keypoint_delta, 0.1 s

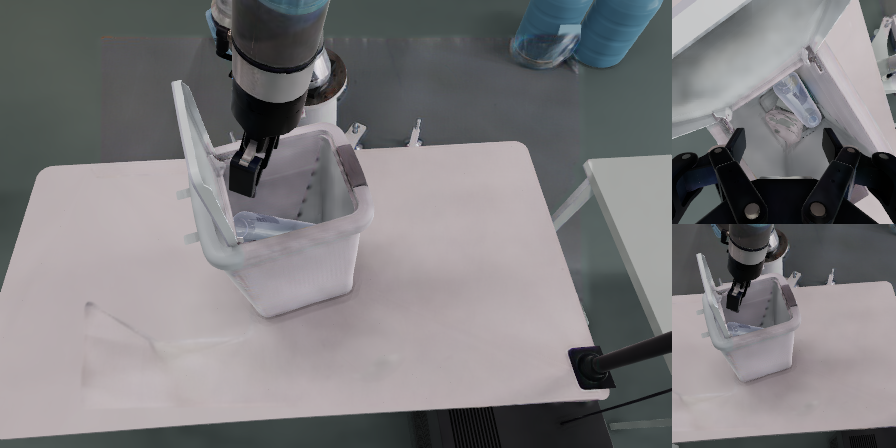R -101 461 327, -24 97 4, 27 3 96, 77. Camera 858, 0 89 47, 100 1 0

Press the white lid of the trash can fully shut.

R471379524542489454501515449
